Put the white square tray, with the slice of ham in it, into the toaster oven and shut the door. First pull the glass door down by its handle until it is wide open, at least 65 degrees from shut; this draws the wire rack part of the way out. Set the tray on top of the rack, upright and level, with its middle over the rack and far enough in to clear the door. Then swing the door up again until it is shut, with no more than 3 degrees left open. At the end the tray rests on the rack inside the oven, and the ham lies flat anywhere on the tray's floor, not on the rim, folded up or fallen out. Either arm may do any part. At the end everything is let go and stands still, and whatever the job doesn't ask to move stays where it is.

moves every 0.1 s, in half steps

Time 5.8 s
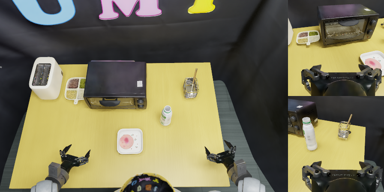C564 R589788324477556579595497530102e587749177 L423790319523559578596497473102e421741173

L505498510500506504495
L511494519500512506495
L519490536499522510488e408488543
L523490544497528514490e381480563
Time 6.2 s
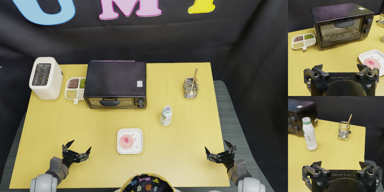C564 R589788324477556579595497530102e587749177 L426788324528561574593503463093e409740179

L524490548497532518484
L524488550497532518489
L524488550497532516483
L524488550499532516489e392448604
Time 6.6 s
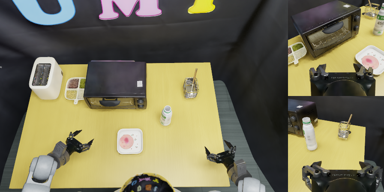C564 R589788324477556579595497530102e587749177 L431785335537566565581512442074e388736197

L522488550497532518483e395430610
L522492548497534518489
L522490552497532516483
L520490552497530516489e438416624
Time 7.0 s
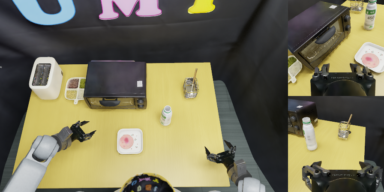C564 R589788324477556579595497530102e587749177 L437783345543572554563519424055e371722221

L520488552499532518492e450398627
L520492550497532518500
L520490550497532518500
L516488553497532518500
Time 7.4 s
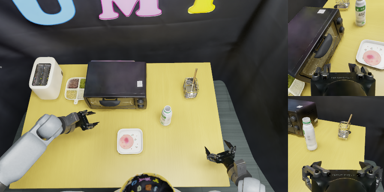C564 R589788324477556579595497530102e587749177 L442780355546578542540524412050e364700247

L516490551497530518500
L514492549499528518500
L508496531497518510500
L506494529497514508500
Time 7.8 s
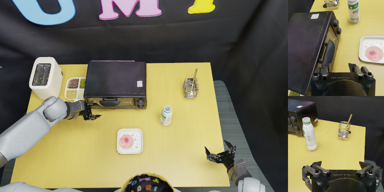C564 R589788324477556579595497530102e587749177 L445778363545583533521526406050e368684266

L508496527497514508500
L512492529499516508500
L506496521499512508500
L503498514500506504500
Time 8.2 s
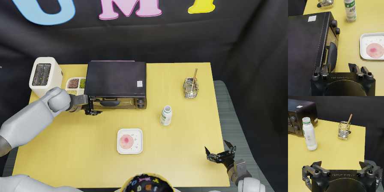C564 R589788324477556579595497530102e587749177 L447777368543586528511526404050e372678275

L505498510500506504500
L503500508500508504500
L507496513500508504500
L503498512500506504500
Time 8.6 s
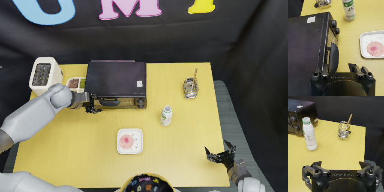C564 R589788324477556579595497530102e587749177 L448777370542587526505526404050e375676278

L505496510500506502500
L505498510500506502500
L504500506
hold
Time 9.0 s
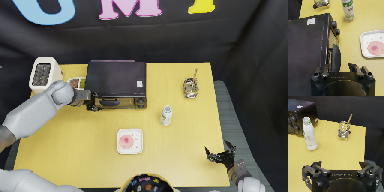C564 R589788324477556579595497530102e587749177 L449776371542587525502526404050e376674281

hold
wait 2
L508514505
L515528511500502500500
L521536514
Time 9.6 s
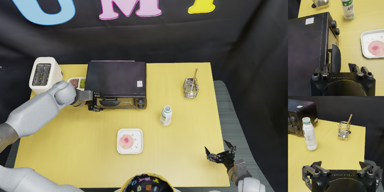C564 R589788324477556579595497530102e587749177 L451780373542588524501526404050e378675284

Re525476494 L521538516498502500500
Re531472492 L519534511
R498504496 L515528511
L513524509
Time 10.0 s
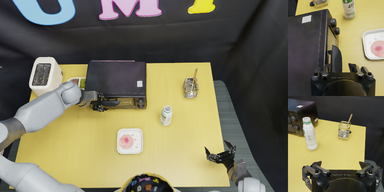C564 R589788324476557579595497531102e590746176 L454787375542588523500525403050e381676290

L512524507
Re522480496 L508514503
Re522480496 L504504500
L502500494504500500500
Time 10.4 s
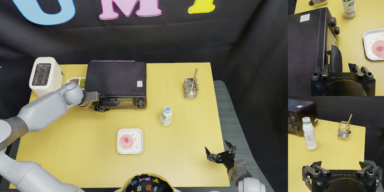C564 R589788324477556579595496531102e592744176 L455789375542588524500526403050e382677292

L501502486508500501500
L500504476508500501500
Re524478498 L502506470508500499500
Re528474496 L503514460512500499500
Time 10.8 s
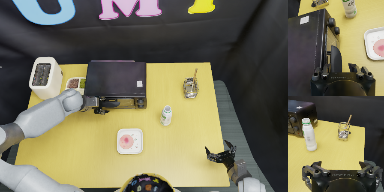C564 R589788324477556579595497530102e594742176 L455789373542585532501535406050e378679286

R498504498 L504518452514500499500
L505526440518500499500
L505532436520502500500
Re524476498 L505540432520502500500
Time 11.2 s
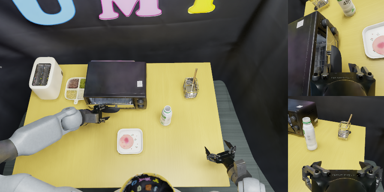C564 R589788324477556579595497530102e595741176 L455793366542578546500551414050e371684276

Re528472498 L507544436520500500500
R480508496500492496493 L507552436520500500500
R462510497500488494493 L507556436518500499500
R442514496500482494482 L507560438514502499500
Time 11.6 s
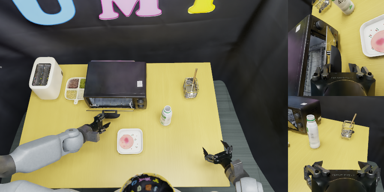C564 R585790324474557578593494536095e599738176 L455799358541569560501566425051e368691268

R428514497503478492485 L506562444510502501500
R500500500500500500490 L500500500500500500500
R500500500500500500500 L500500500500500500500
R498504500 L500472528
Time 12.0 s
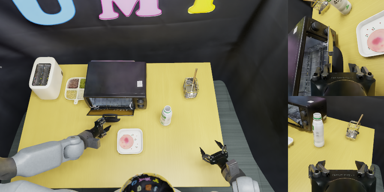C564 R581791323472558577591491541083e601737176 L455801357542565564500570429050e368692269

R486502499 L501480518
L501490510
Re498502500 L501490508
Re498502500 L499492508
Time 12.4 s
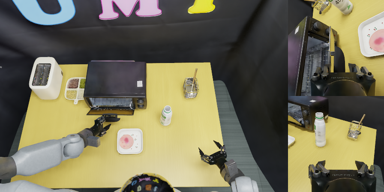C564 R580792323471558576591491541083e601737176 L456800358542565564500570428049e368692269

L499492508
L501492508
L500492506
L500496504
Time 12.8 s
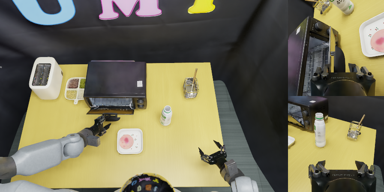C564 R580791323471557577591491541083e601737176 L456799358542564564501570429049e368692269

hold
hold
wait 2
L501506492502500500500
L499512484504500500500
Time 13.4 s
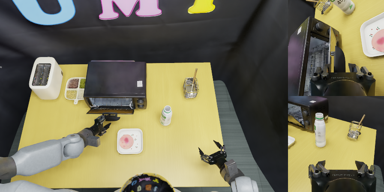C564 R580791323471557577591491541083e601737176 L456799359542563566501572431049e368692269

L500522474506500500500
L498534468506500500500
R482506499500494498495e520488506 L499540464506500500500
R464510497500488494495e529484510 L499544466506500502500
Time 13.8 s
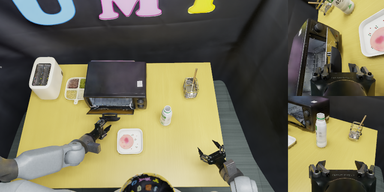C564 R577792324470557576589490543080e603736177 L456802356542557571501578437050e368695270

R442518494501480490485 L499550462504502502500
R430518493503478490487 L499548466504502502500
R436516493503480492491 L498542472
R436516495501480492486 L498540474500500502500
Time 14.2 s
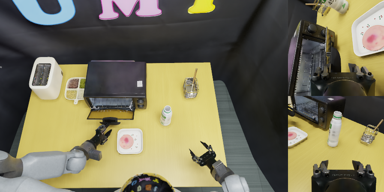C564 R565795322463559572581483556065e609735181 L456808352542553574501581441050e370698276

R432518495501478492488 L498536480504500500500
R432516495503478492491 L496540478504500502500e521514546
R434516495503478490485 L496540480504500502500e524512552
R428518495503476490487 L496544478502502502500
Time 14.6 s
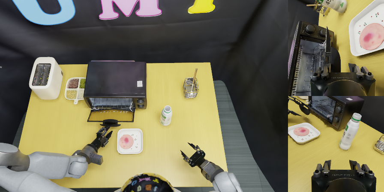C564 R551799321456561566570477567048e616737188 L456813350542548577501585447050e374701284

R432516495503478492492 L496544478502500502500
R432518493501478492486 L495540482502500502500e527522546
R432520493501478490487 L495540484502500502500e532518553
R436518495503478490491 L495538484502502502500
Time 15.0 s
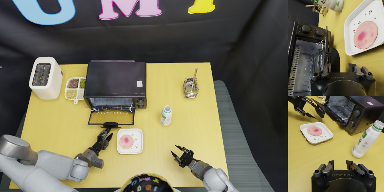C564 R537802320450563560557472577033e622743199 L456818349542544579501587451050e378705292

R434520495503478490491 L490522477
R432522495501476490493 L486506473e509488513
R434520495501478492495 L486498473e509480517
R436520497503480490500 L487492465
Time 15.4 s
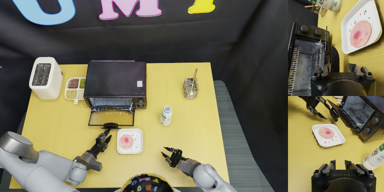C564 R524806318446566553542467585025e623751211 L454818346542544579500587451050e380704293

R432522493503478490500 L479484456
R434518495501478492500 L477484456
R438520497501480490500e466556548 L463480461498498502485e482466471
R436518499503478490500e458558545 L447476464498498502485e477454458
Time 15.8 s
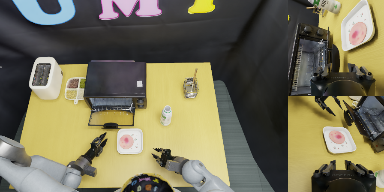C564 R511810317443569544525463590025e619761222 L448813339542545579500587451042e376698288

R430518495501478492500 L441476463496500500489
R438520497503480492500 L436478469496500500477
R442518498503482492500e455544539 L438480475496498502480
R450518496501484492500e450542524 L444484478498498502486
